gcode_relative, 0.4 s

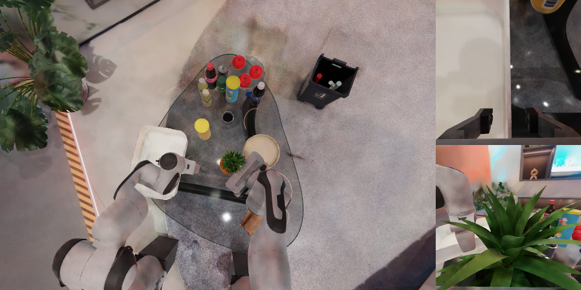R 592 -69 208, 47 80 -38, 86 -50 0, 44. L 540 188 61, 0 0 -100, -1 -100 0, 40. Camera 499 -32 1234, 16 5 -99, 19 -98 -2

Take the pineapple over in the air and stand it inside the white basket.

T1 G91 G1 X0.0 Y0.0 Z0.0 A0.0 B0.0 C0.0 S0.0
T2 G91 G1 X2.1 Y-7.1 Z47.5 A-0.1 B-0.3 C3.1 S78.0
